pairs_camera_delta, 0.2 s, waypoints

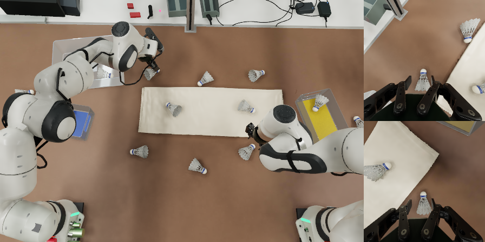R 321 95 1196, 2 33 94, 62 73 -27, 62. L -140 -277 1335, 21 19 96, 57 77 -28, 62. Camera 1241, -1 -33 -94

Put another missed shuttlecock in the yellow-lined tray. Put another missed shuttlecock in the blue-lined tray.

R: position x=+0 y=+10 z=+28 rotation rx=-0.3 ry=-0.3 rz=-0.1 grip=+1 | L: position x=+10 y=+10 z=+28 rotation rx=+0.0 ry=-0.1 rz=+0.0
